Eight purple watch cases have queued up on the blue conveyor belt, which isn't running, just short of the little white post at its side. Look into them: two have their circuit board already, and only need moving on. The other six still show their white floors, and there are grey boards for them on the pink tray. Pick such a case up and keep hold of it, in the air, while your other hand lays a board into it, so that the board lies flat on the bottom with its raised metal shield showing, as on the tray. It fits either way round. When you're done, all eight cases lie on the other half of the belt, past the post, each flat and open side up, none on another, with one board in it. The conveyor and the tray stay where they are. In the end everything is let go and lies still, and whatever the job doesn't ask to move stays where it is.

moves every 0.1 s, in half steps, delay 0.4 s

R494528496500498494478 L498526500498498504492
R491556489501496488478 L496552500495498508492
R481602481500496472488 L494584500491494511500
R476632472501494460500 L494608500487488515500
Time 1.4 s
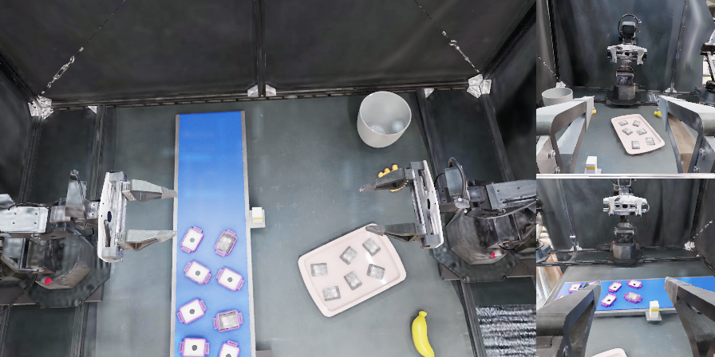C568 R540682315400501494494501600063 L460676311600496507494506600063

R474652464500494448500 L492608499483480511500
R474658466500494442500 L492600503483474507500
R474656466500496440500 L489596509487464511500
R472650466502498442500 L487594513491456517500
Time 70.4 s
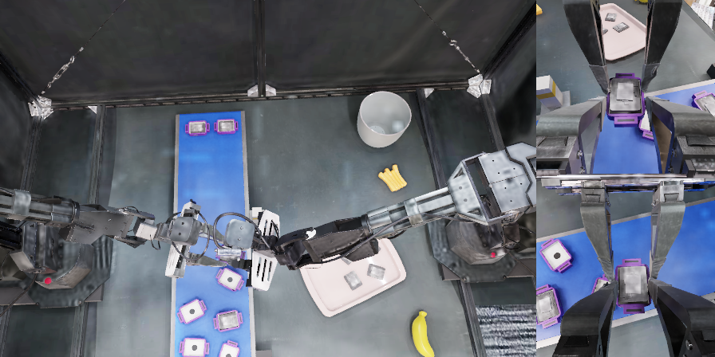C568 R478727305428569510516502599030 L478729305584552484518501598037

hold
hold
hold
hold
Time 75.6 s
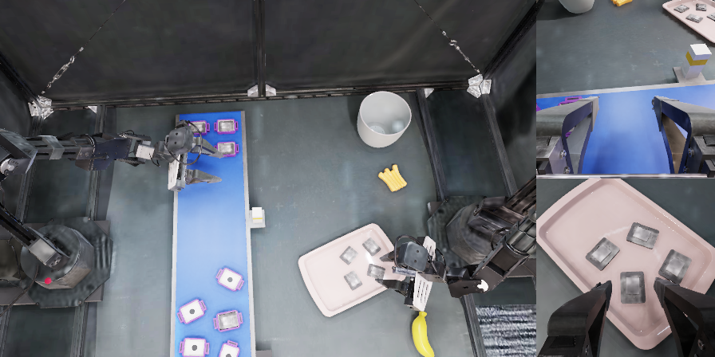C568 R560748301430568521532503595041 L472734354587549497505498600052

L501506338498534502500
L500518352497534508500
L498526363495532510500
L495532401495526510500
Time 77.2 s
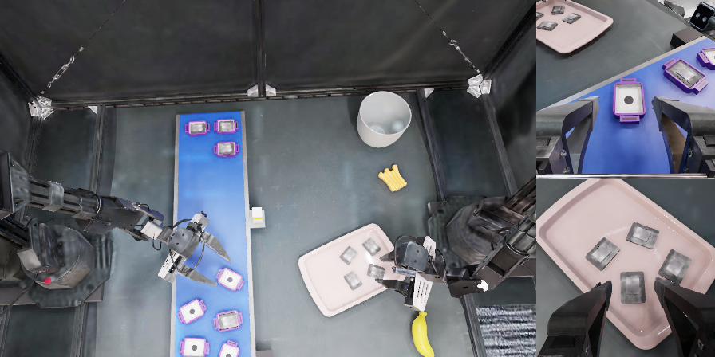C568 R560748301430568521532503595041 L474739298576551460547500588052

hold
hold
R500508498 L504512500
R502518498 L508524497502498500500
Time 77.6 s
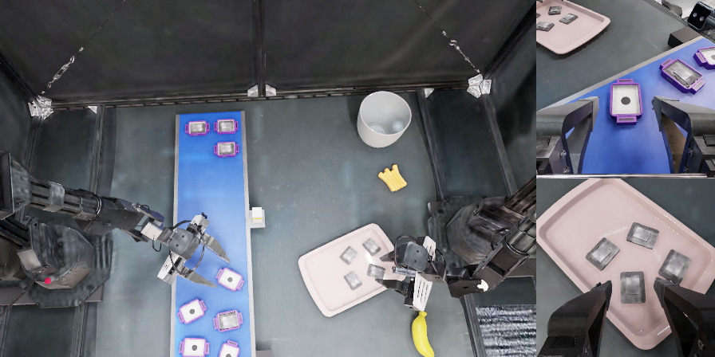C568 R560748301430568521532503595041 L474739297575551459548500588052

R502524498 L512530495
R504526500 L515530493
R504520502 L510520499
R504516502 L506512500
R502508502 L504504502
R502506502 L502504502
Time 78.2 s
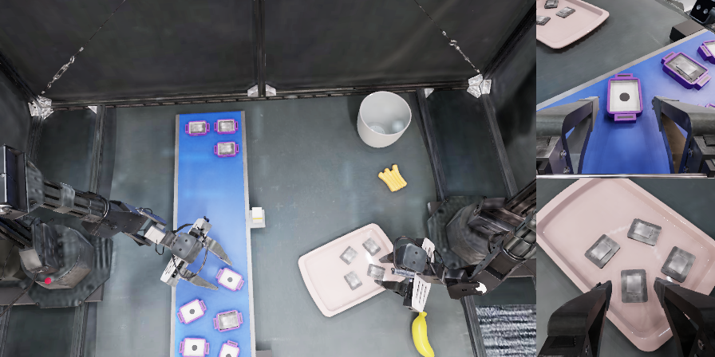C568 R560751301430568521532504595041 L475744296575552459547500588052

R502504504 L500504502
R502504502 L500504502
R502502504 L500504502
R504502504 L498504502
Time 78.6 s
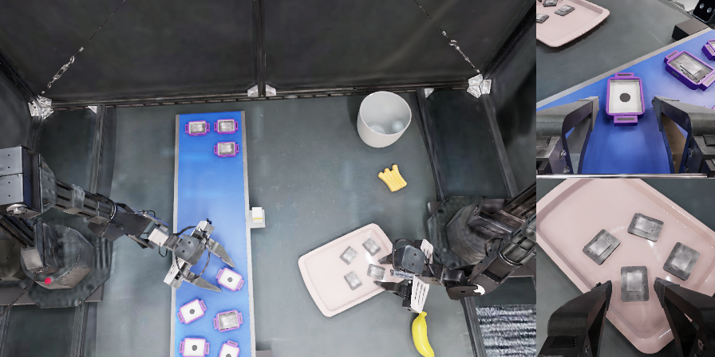C568 R560752300430568521532503595041 L476745295576551459547501588052

R504502502500500498481 L500504502502500502475
R502502502500500498481 L500504502500500502475
R502502500500500498489 L500504504500498502486
R502502502500500498495 L498504504500498502492
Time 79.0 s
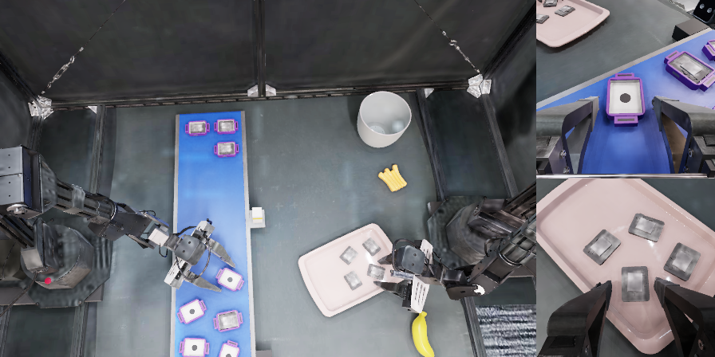C568 R560752300430568521531503595041 L476745295576551459547500588052

R502502502500500500495 L498502504500498502492
R502502502500500500495 L498502504500500502492
R500502500500500498505 L498504504
L498504504
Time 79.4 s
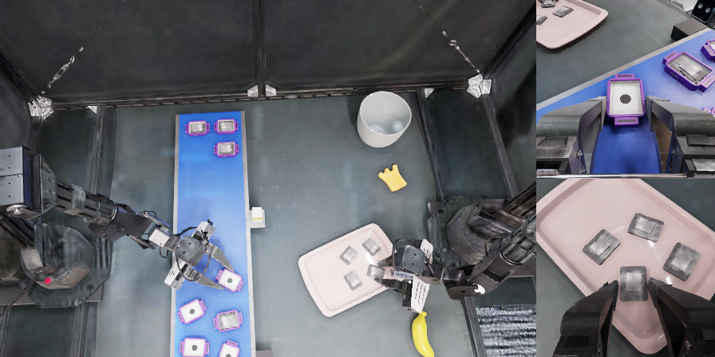C568 R560752301430568521531503595028 L477745295576551459548500588037

R500488500500500498500 L496496504500502504490
R502476502502502496500 L496490504497506508490
R498456500498498504500 L498468504500498502490
R492440495493494516500 L500448504500490496490
R490406495492482530500 L501424510500472494490
R494380496495472536500 L499412516498458496490
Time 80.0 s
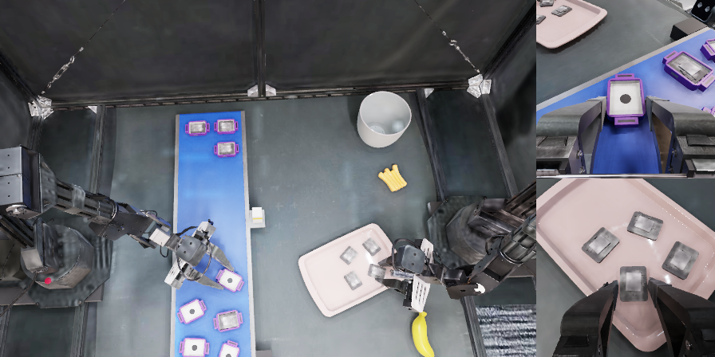C568 R561752301431569521531502595028 L477745295574552458549501587037

R462378499502486524500 L501434536498456498490
R428390503505506508500 L502460556496458498490
R381426506503516490500 L501484546496472500490
R354458502499512480500 L498490522496486498490
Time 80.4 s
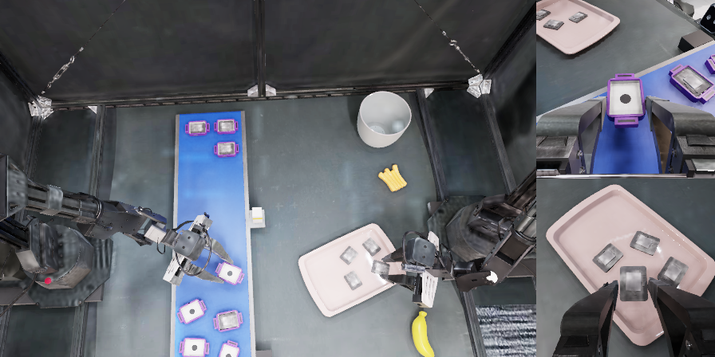C568 R561737301422561511520508598028 L477734298579553470536499593037

R339480503495502482500 L497494508498494498490
R334484498493496487500 L500492504
R332484498492494495500 L500492502
R330480498494494502500 L500492500
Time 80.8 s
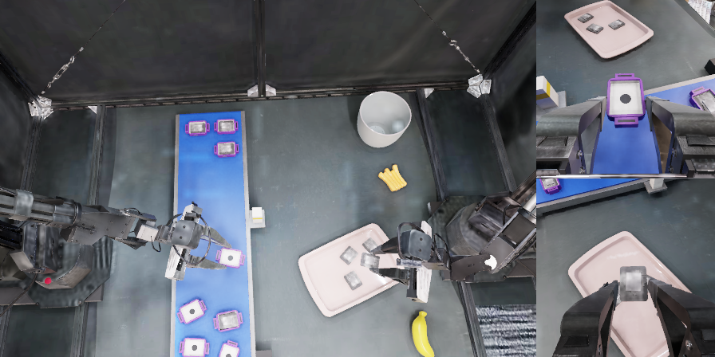C568 R548726302424563516522502598028 L478730304583553483520500598037

R332480500496496506500 L500494500
R334478500497498508500
R364476500497500510500
R392476500497500510500
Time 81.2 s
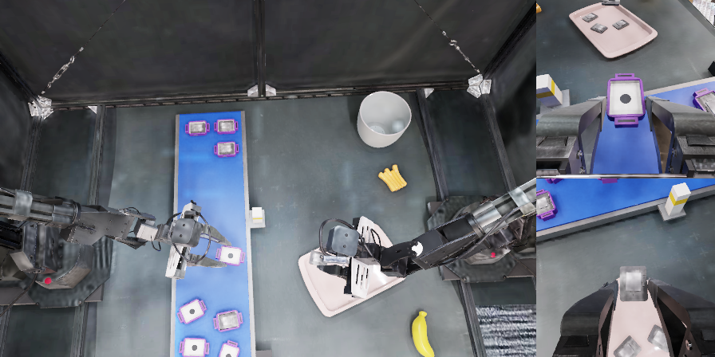C568 R522726303431571513520501598028 L478730305583553485518500598037

R434474499497500508500
R462470497497500508500
R478468498497500508500
R484470499499500508500
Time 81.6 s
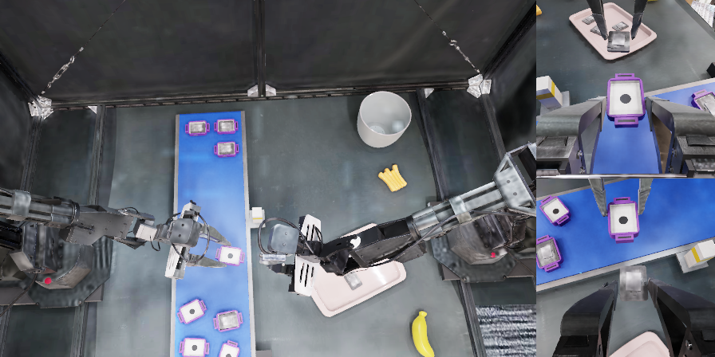C568 R497727303430571512518502598028 L478729305584552485518500598037

R484468499499500508500
R484470501499500508500
R488474501500500506500
R494482502
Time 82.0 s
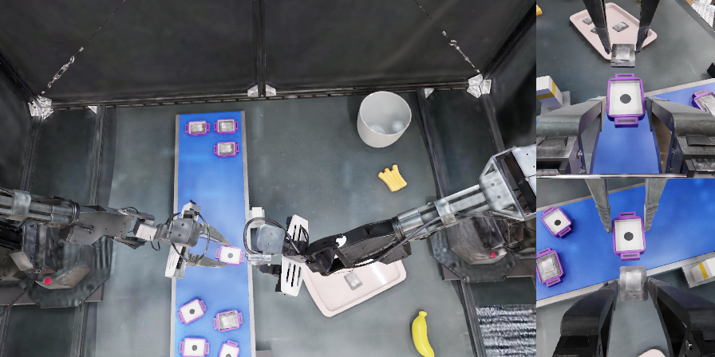C568 R493728303430571511518502598028 L478729305584552485518500598037

R496486500
R498490500
R498490500
R500496500
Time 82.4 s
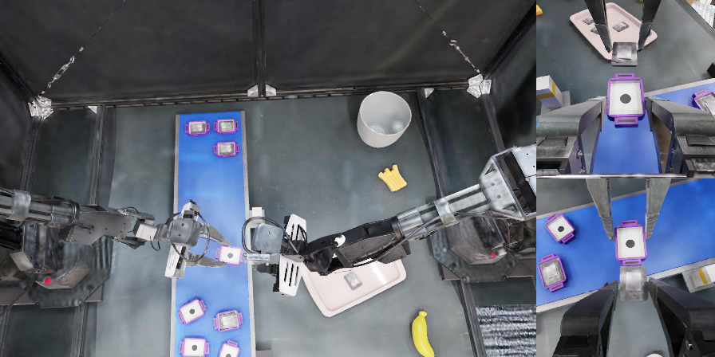C568 R491725303429570511517503598028 L478729305584552485518500598037

hold
hold
hold
R484504505
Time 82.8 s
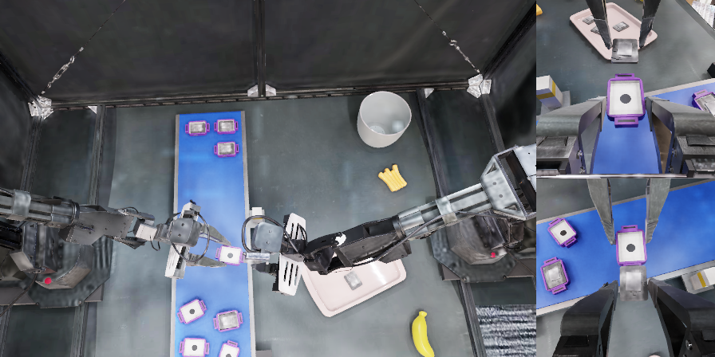C568 R491724303428569511517503598028 L478729305584552485518500598037

R465506508
R451512509500498498500
R445520508
R454524505498496498500
R464532503
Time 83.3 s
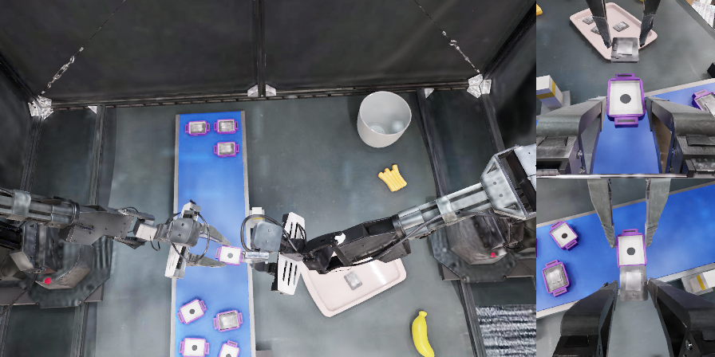C568 R489723303428568511517503598028 L478729305584552485518500598037

R478526500
R490518497
R496512496
R498510496
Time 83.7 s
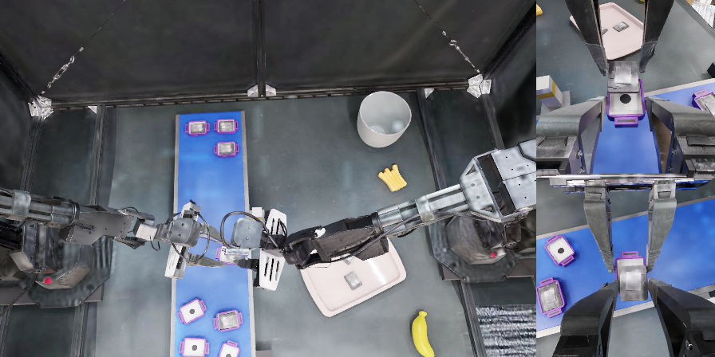C568 R480725305428568509515503599028 L478729305584552485518500598037

R498508496
R498508496
R500508498
R500504498
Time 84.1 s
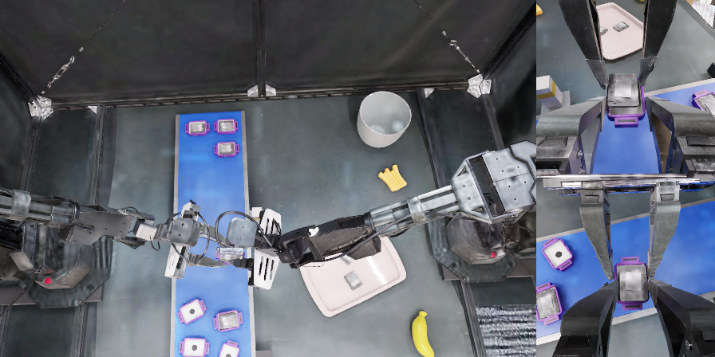C568 R479726305428569509515503599028 L478729305584552485518500598037

hold
hold
hold
R500502500500500500514
R500502500500500500506
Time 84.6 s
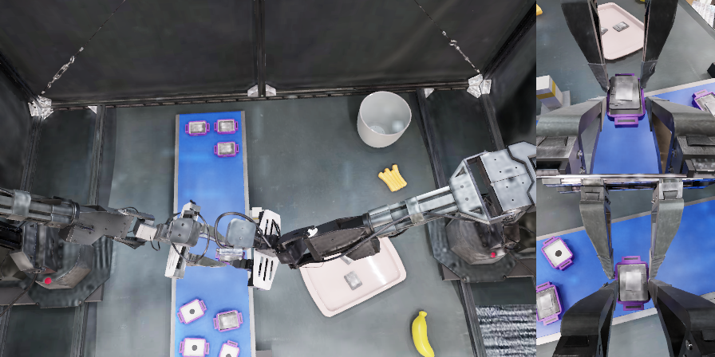C568 R479727305428569509515503599028 L478729305584552485518500598037

hold
hold
hold
hold
hold
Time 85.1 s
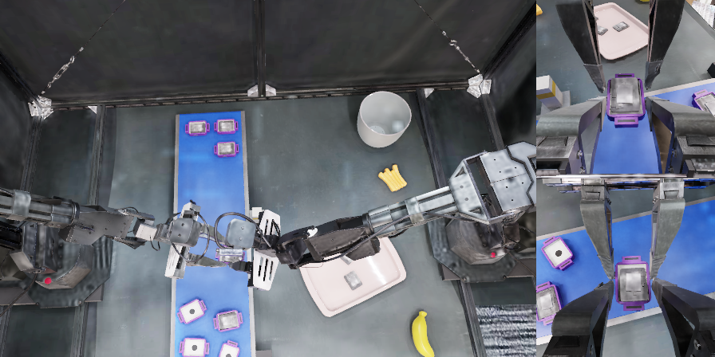C568 R479727305428569509515503599034 L478729305584552485518500598037

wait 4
R496494500500500500475
R490486499500500500475
R490486501500500500483
R494490502500500500483
R496504502500500500483
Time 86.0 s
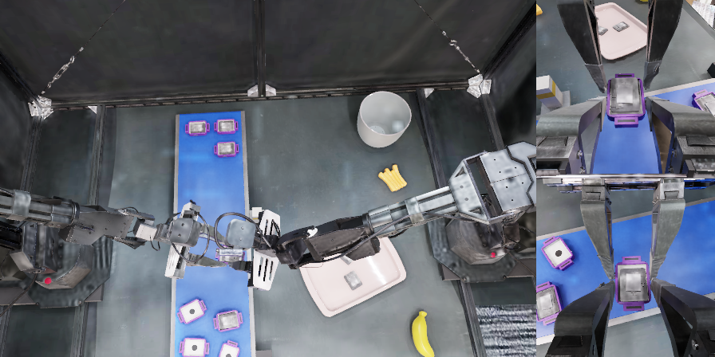C568 R479727305428569509515503599031 L478729305584552485518500598037

R498512504
R494510504
R490504503
R488504503 L502496498
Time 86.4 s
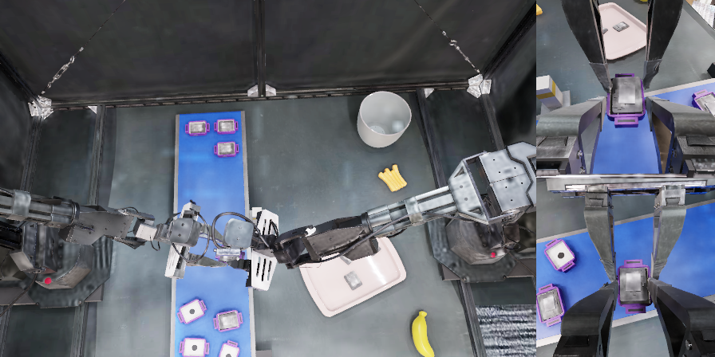C568 R478726305428569508515503599028 L478729305584552485518500598037

R486502503
R488500503 L504494498
R490498503 L506492500
R498488502500500502514 L508490501
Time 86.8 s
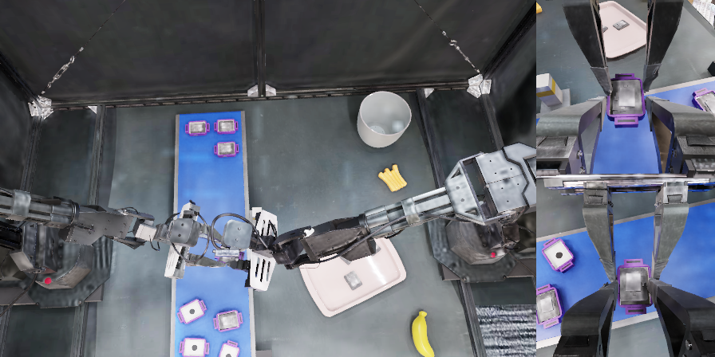C568 R477728305428569508515503599028 L477730305583553485518500598037

R506482502500500502507 L506490498
R506482502 L508490499
R506484502 L506492498
R504488502 L504494498
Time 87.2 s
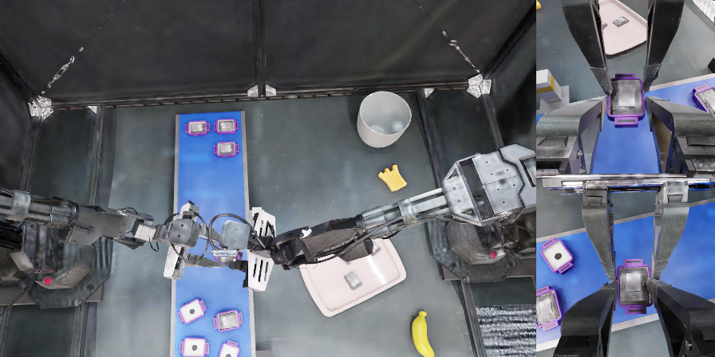C568 R477728305429570508515503599029 L476731305583554485518500598037

R504490502 L504496498
R504490502 L502496500
R504492502 L502496500
R504494502
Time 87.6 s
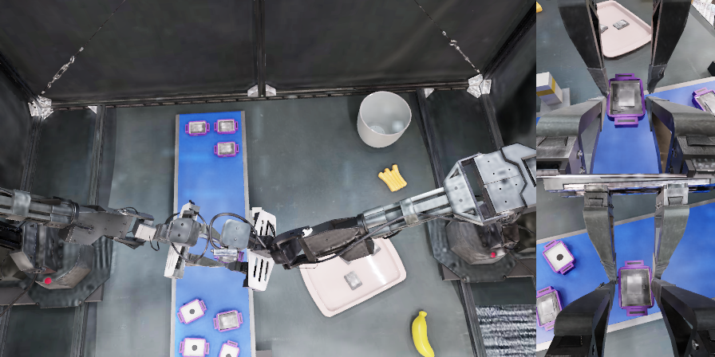C568 R477727305428569508515504599034 L477730305584553485518500598037

R502496502
hold
L498504500
hold
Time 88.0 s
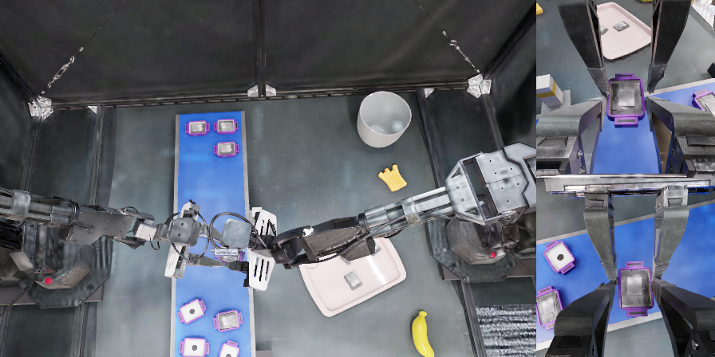C568 R477727305428569508515503599034 L477729305584552485518500598037

hold
R496494502500500500475
R492490501500500500475
R492490499500502502486
R490488497
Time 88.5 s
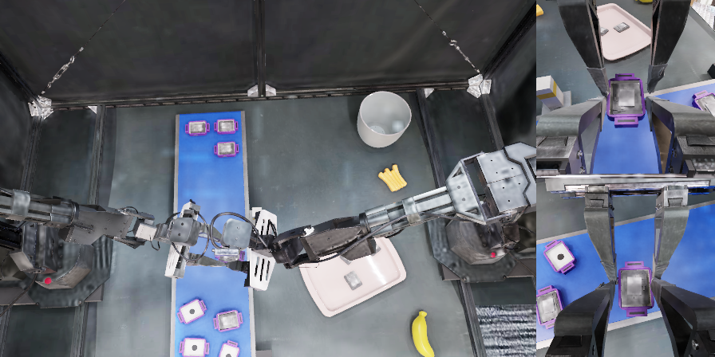C568 R477726305428569508514503599034 L478729305584552485518500598037

R490498497
R492506495
R492508493
R498510496
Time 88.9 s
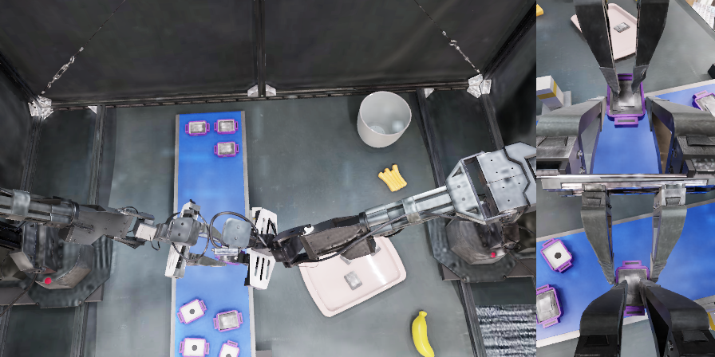C568 R477727306429570509515502599008 L478729306584552485517500598037

R502512498
R508514503
R508510505
R506508502
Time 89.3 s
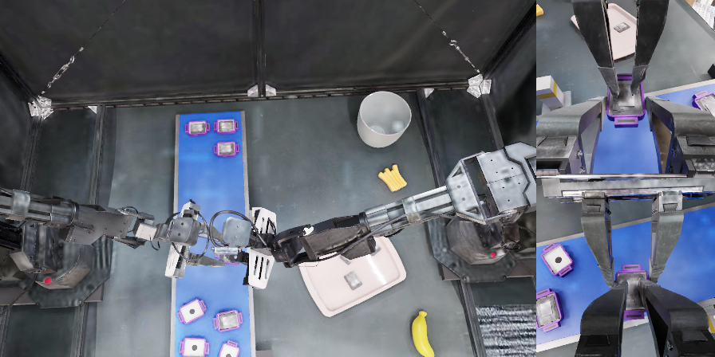C568 R477726306427568509515502599008 L478729306584552485517500598037

hold
R498496496498500500526
R494488494498500500526
R494488494498500500514
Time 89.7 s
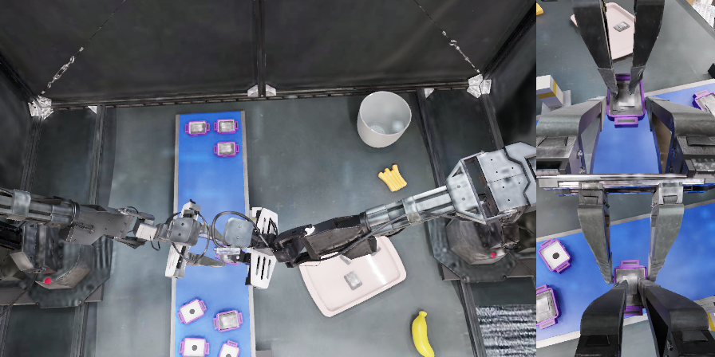C568 R478727306428569509514502599008 L478729306584552485517500598037

R494490494
R493492491
R492490493
R492488493
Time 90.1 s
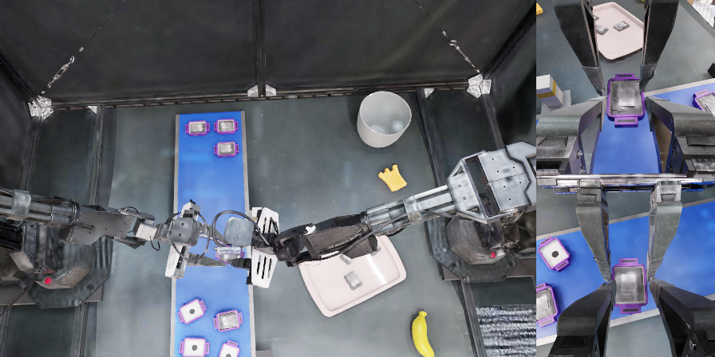C568 R478727306429569509515502599032 L478730305584552485518500598037

R492490493
R494492496
R496496496
hold
